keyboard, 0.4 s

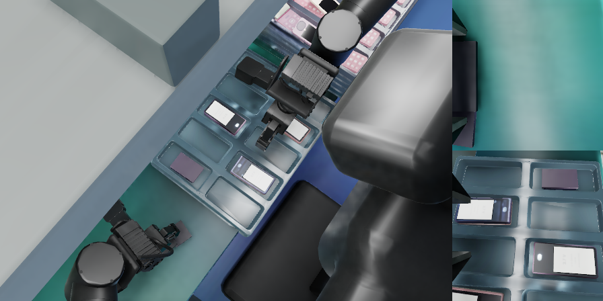R 97 823 292, -23 95 -23, 52 32 79, 54. L -163 936 49, 5 100 4, 74 -6 67, 87. Camera 944, 0 95 30, 100 0 0

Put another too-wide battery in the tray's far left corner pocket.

R> d17 r25 w75 k14 j6 L> f1 s1 x18
